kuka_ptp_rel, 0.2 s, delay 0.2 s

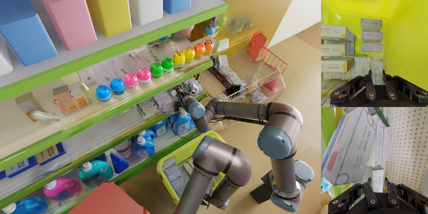R joints 108 -59 95 -183 -118 99, 747 -74 601, 84 -23 -49, 51 2 86, 46. L joints 28 -41 137 -184 -94 -151, 270 54 135, -9 2 -100, -100 0 9, 35. Camera 111 465 1584, 49 -32 -81, -54 -84 0

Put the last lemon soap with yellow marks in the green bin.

R: PTP_REL {A1 0.09, A2 0.15, A3 1.37, A4 -1.52, A5 0.00, A6 0.01}
R: GRIP(42.3)
L: PTP_REL {A1 2.85, A2 -6.53, A3 4.65, A4 -4.22, A5 -3.58, A6 2.74}
L: GRIP(46.3)
